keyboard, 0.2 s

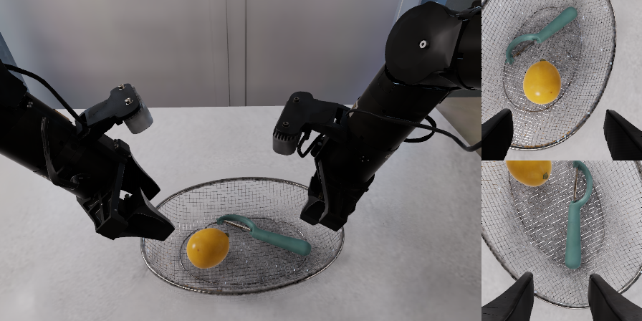R 94 312 290, -30 94 14, 35 -3 94, 41. L -105 295 265, 57 81 14, 40 -12 -91, 72. Camera 469, 0 64 77, 100 0 0

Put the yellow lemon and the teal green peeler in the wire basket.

-
